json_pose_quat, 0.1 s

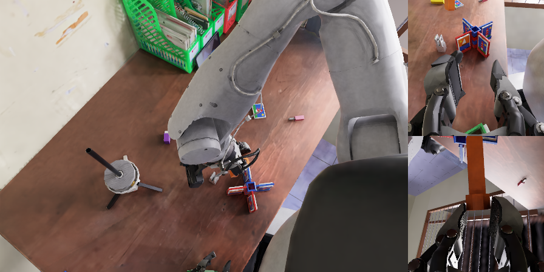R 199 -232 223, -44 -18 -88, 54 -84 -9, 28. L 178 14 184, -17 -96 -22, -99 17 2, 31. Camera 229 -14 903, 12 -34 -93, -94 -34 0
{"right": {"position": [0.199, -0.232, 0.223], "rotation": [0.025, 0.928, 0.282, -0.243], "gripper": 0.028}, "left": {"position": [0.178, 0.014, 0.184], "rotation": [0.482, 0.510, -0.593, 0.396], "gripper": 0.031}}

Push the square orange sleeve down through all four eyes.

{"right": {"position": [0.177, -0.216, 0.185], "rotation": [0.066, 0.911, 0.231, -0.335], "gripper": 0.000}, "left": {"gripper": 0.032}}
